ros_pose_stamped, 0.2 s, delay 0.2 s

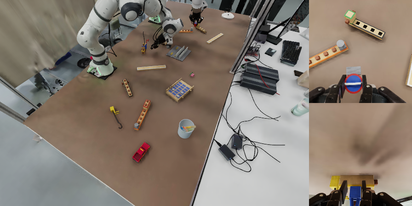R 223 -82 56, -67 -22 -71, 33 -94 -2, 31. L 489 339 154, -1 43 -90, 100 2 -1, 32. Camera 850 -1135 850, -29 50 -82, 87 49 -1
right_pose: {position: {x: 0.2233, y: -0.0819, z: 0.0561}, orientation: {x: 0.911, y: 0.159, z: -0.378, w: 0.054}}
right_gripper: {position: 0.0313}
left_pose: {position: {x: 0.4893, y: 0.3392, z: 0.1543}, orientation: {x: -0.684, y: -0.695, z: -0.152, w: 0.159}}
left_gripper: {position: 0.0322}

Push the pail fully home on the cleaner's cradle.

right_pose: {position: {x: 0.2156, y: -0.0794, z: 0.0445}, orientation: {x: 0.908, y: 0.169, z: -0.376, w: 0.069}}
right_gripper: {position: 0.0315}
left_pose: {position: {x: 0.4894, y: 0.3391, z: 0.1542}, orientation: {x: -0.684, y: -0.695, z: -0.152, w: 0.159}}
left_gripper: {position: 0.0000}
